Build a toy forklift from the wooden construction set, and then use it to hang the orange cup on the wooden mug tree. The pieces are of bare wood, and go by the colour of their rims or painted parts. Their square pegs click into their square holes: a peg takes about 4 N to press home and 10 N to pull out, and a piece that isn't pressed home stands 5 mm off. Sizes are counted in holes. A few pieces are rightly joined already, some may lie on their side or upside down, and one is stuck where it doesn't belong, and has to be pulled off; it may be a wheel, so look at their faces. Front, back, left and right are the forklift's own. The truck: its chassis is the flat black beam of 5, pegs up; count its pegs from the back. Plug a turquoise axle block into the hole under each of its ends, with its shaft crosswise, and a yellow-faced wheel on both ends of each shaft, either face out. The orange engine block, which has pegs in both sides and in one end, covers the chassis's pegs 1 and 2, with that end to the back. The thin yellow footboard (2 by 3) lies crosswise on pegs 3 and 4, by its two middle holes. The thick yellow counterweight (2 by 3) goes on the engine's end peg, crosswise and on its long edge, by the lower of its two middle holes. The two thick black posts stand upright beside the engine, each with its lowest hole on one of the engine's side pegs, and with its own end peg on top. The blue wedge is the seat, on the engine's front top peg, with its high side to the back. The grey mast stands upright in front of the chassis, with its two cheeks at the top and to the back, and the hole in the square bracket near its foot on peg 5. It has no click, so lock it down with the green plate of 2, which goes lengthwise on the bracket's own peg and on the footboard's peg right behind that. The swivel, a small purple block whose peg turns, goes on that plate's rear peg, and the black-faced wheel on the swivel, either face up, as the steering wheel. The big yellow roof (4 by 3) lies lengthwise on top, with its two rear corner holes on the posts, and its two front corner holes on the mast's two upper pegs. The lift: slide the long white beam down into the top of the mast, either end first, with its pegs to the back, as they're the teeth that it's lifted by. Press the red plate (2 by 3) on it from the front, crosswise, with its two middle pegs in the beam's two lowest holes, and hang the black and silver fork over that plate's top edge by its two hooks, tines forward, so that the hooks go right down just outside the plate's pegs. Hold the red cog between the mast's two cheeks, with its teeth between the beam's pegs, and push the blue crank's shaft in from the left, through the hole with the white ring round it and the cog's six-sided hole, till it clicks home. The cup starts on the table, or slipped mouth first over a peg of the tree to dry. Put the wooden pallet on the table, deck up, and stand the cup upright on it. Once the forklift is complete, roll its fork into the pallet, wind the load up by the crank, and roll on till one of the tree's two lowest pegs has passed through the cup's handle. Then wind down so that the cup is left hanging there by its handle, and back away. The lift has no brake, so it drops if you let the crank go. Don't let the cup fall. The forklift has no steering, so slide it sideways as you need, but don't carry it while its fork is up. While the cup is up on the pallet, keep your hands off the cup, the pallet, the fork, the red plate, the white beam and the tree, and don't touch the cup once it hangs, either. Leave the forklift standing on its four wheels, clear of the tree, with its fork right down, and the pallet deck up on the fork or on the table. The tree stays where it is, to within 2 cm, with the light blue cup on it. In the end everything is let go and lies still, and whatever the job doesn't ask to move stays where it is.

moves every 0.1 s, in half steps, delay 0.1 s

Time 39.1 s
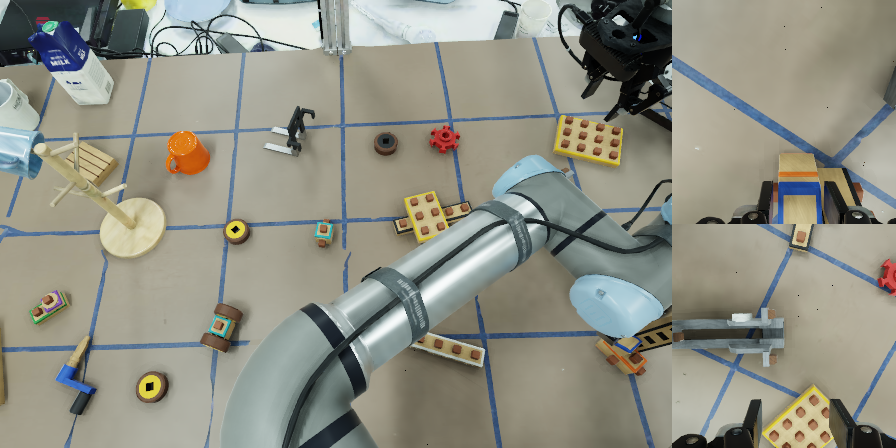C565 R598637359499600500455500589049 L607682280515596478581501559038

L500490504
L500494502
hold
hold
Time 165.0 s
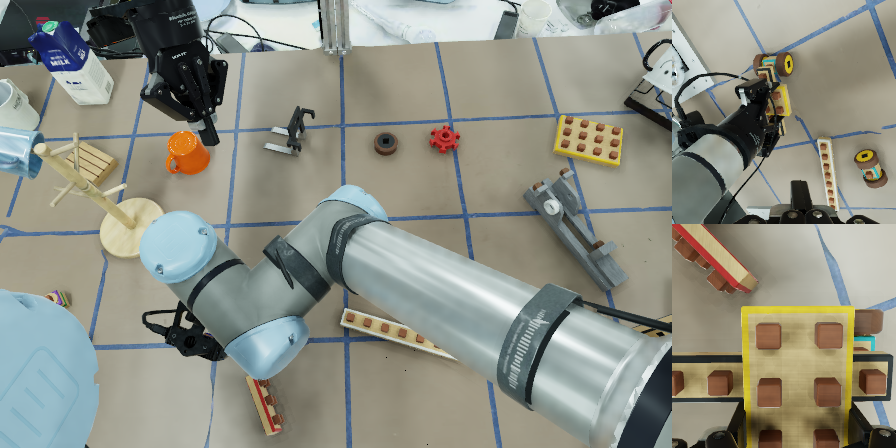C565 R454676289499600500406499534064 L454611331517582445546542578000

R492502494500502500490
R492502494
R492502494
R492500492
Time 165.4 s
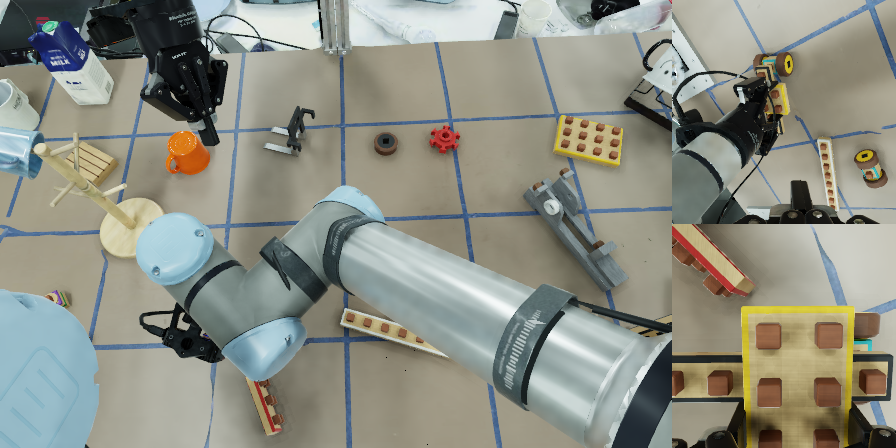C565 R453676289499600500406499534064 L454611331517582445546542578000

R492500494
R494500494
R496500496
R496500498
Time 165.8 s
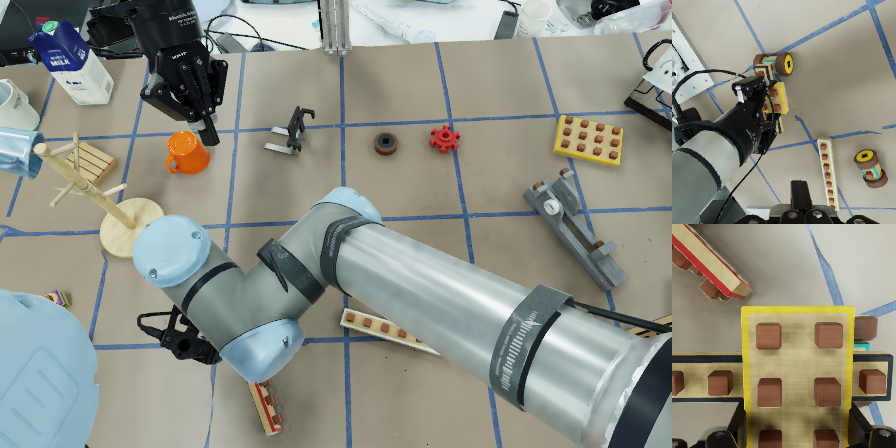C565 R453677288499600500406499534064 L454611331517582445546542578000

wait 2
R498506498
R500510498
R500514498
R502518500
R502518500
R502516500
R502514500
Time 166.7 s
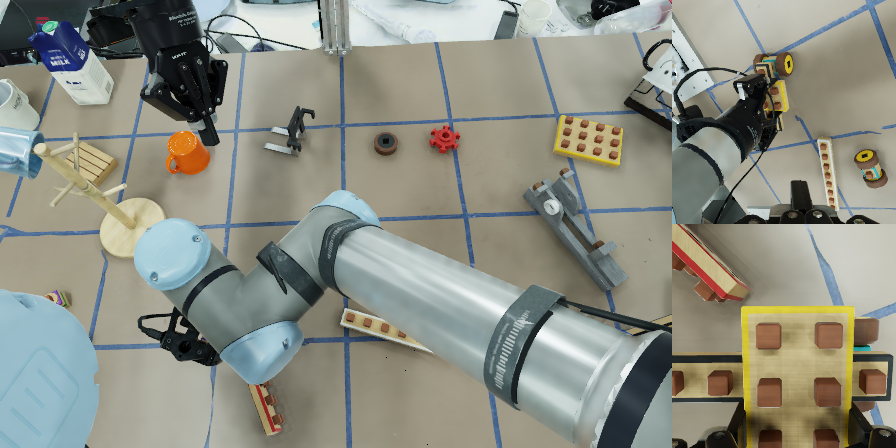C565 R452678288499600500406499535064 L454611331517582445546542578000

R502512500
R502510500
R502510500
R502510500
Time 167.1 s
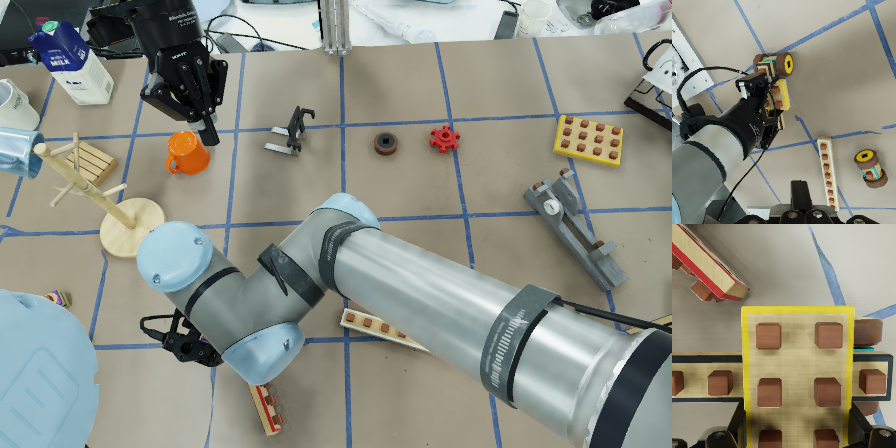C565 R452680288499600500406499535064 L454611331517582445546542578000

R502510500
R502508500
R502508500
R502508500
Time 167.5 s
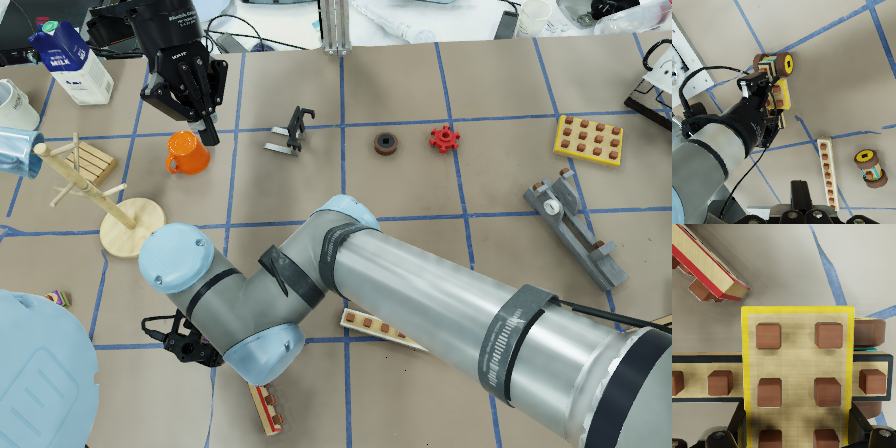C565 R452681288499600500406499535064 L454611331517582445546542578000

R502508500
R500508500
R502510500
R502508500
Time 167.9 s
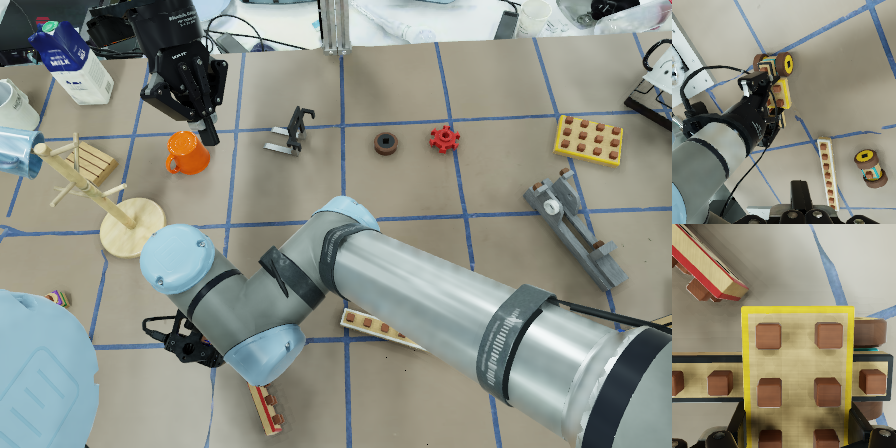C565 R452681288499600500406499535064 L454611331517582445546542578000

R502510500
R502510500
R502508500
R502508500
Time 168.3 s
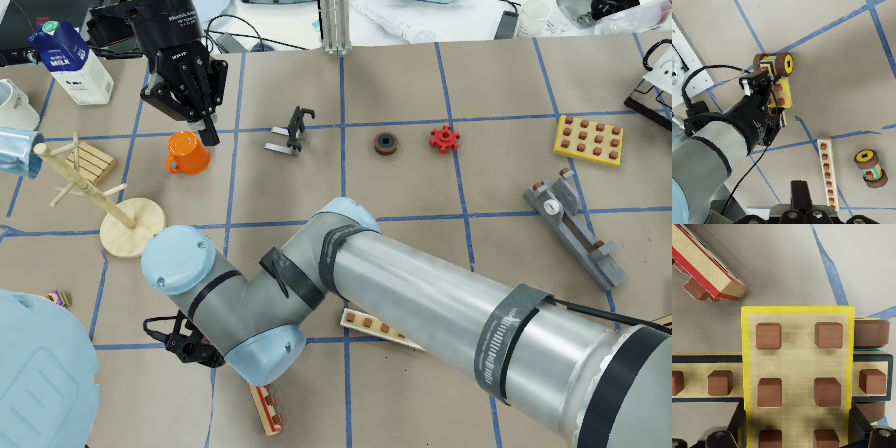C565 R452682288499600500406499535064 L454611331517582445546542578000

R502508500
R502508500
R502508500
R504508498
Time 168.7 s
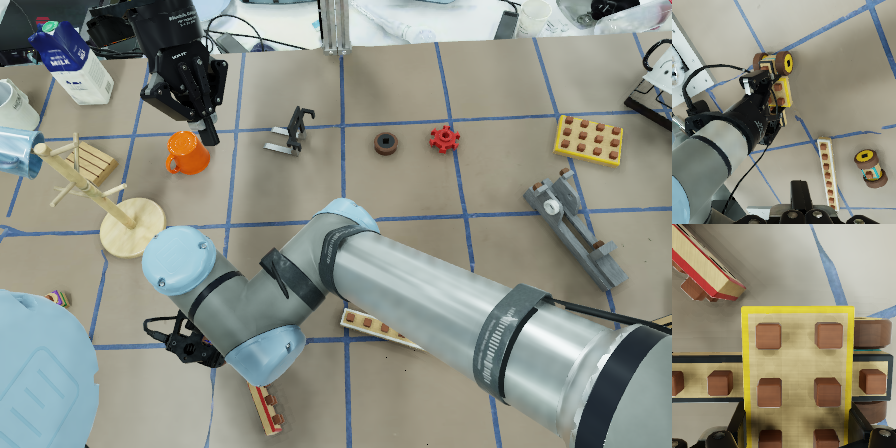C565 R452682288498600500406499535064 L454611331517582445546542578000

R504508498
R504506498
R504506498
R504506498
R504504498
R504504498
R502468500
R500430500
R500430500
R496436502
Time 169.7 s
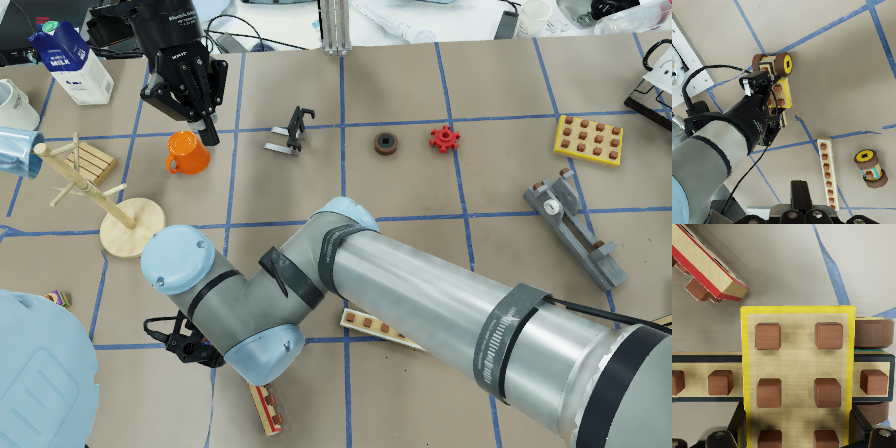C565 R452681288499600499406500535064 L454611331517582445546542578000

R498458502
R498476500
R498488500
hold
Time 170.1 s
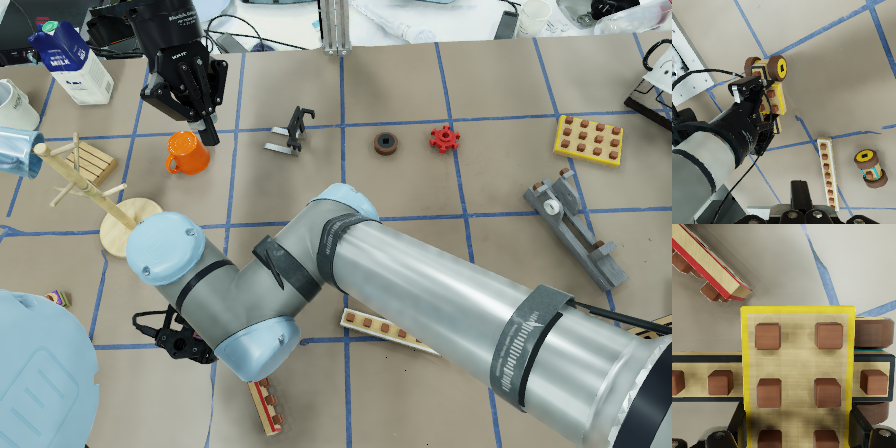C565 R452674288499600499406500535064 L454611331517582445546542578000

hold
R500506500
R500506500
R500506500
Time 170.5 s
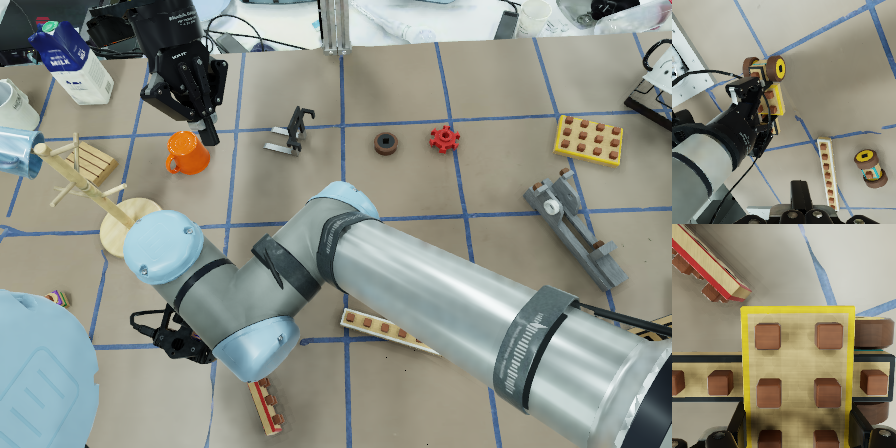C565 R452673288499600500406499535064 L454611331517582445546542578000

R502508500
R502506500
R502506500
hold
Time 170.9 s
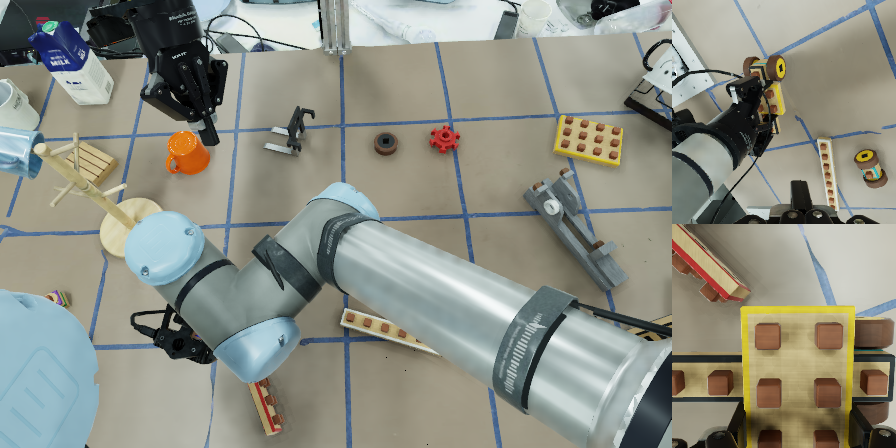C565 R452674288499600500406499535064 L454611331517582445546542578000

hold
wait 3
R514496516502508502490
R555488555502528502490
R615478609502560502490
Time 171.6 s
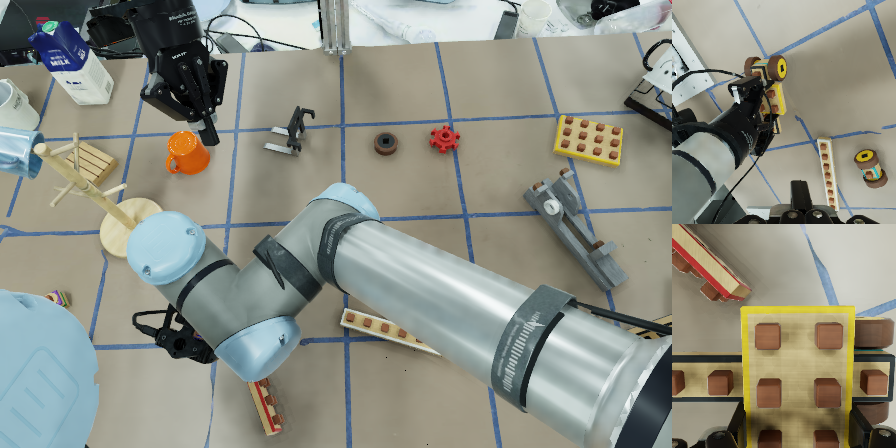C565 R453675289499600500406499535064 L454611331517582445546542578000

R688464662502594502490
R667468640502582502490
R718464660502604502490
R667472616502578502490
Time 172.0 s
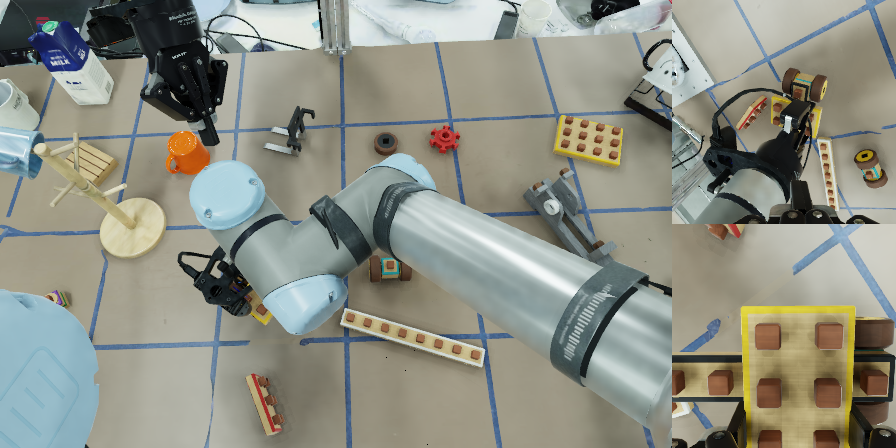C565 R470672305499600501421498561064 L454611331517582445546542578000

R717468628502598502490
R755464629502612502490
R711470602502592502490
R729470592502598502490
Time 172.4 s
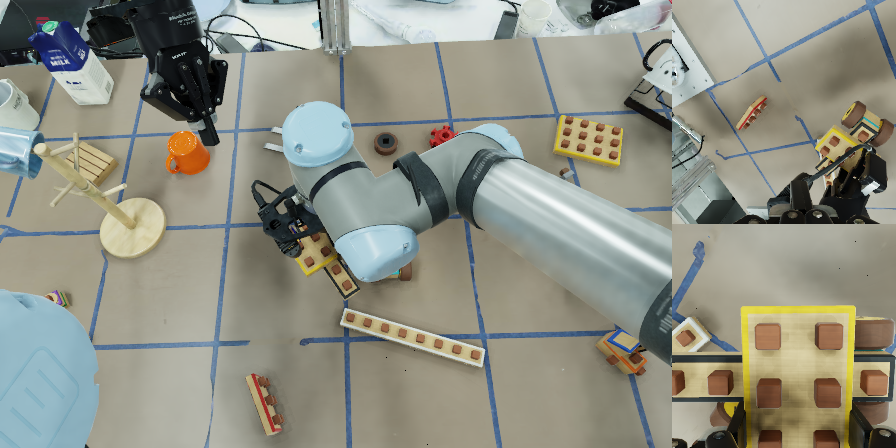C565 R495668320498600502451498587064 L454611331517582445546542578000

R715472572502592502490
R683478554502578500490
R630484535502556500490
R580488519502534500490
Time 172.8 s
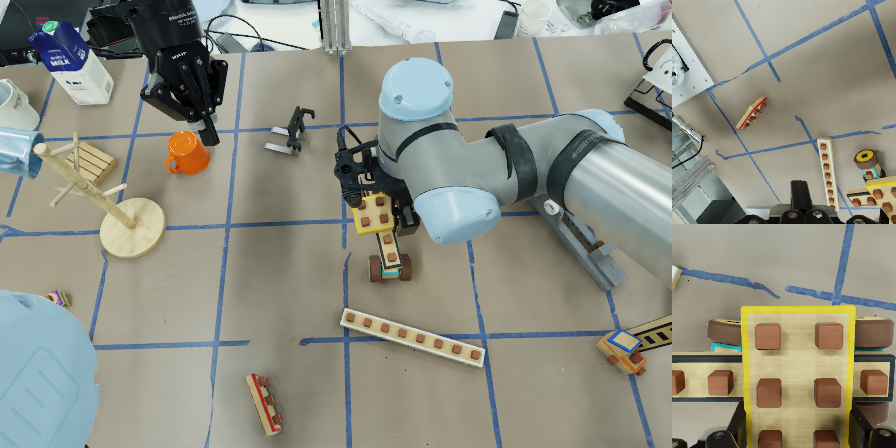C565 R520665330499600503487497599064 L454611331517582445546542578000

R542492510502518500490
R520494504502510500490
R508496502
R504496502
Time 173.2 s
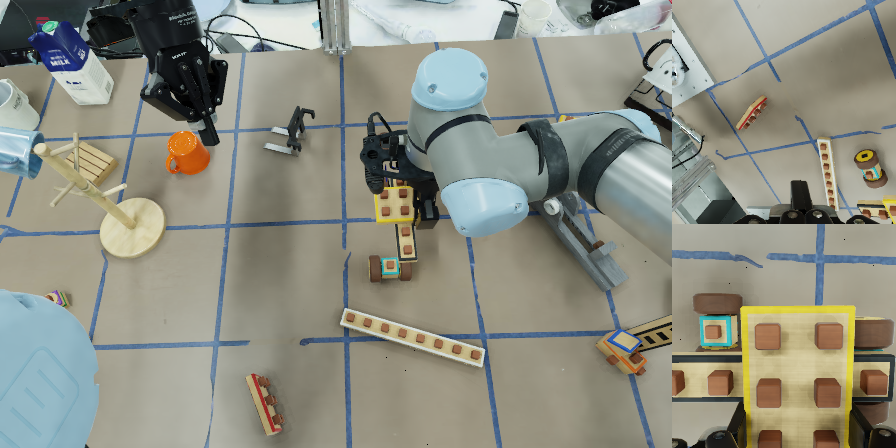C565 R528665332499600503498497600064 L454611331517582445546542578000

hold
hold
hold
hold
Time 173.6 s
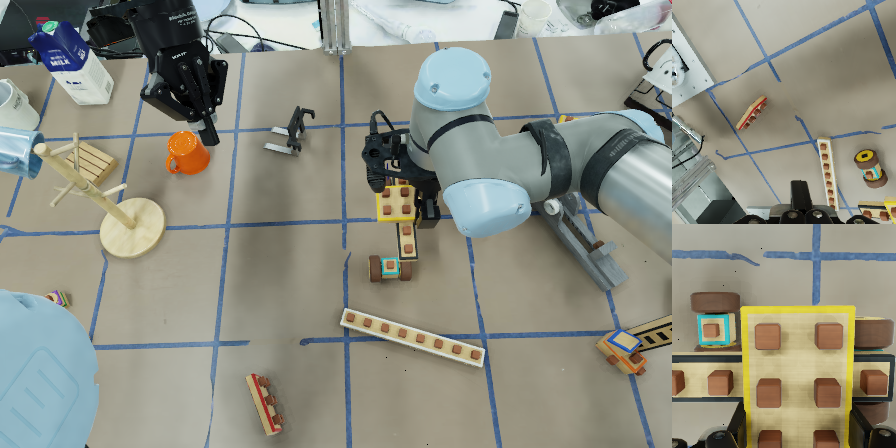C565 R528664332499600504499496600064 L454611331517582445546542578000

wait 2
R498522500
R498560500
R498580500
R500574498
R500554498
R500532498
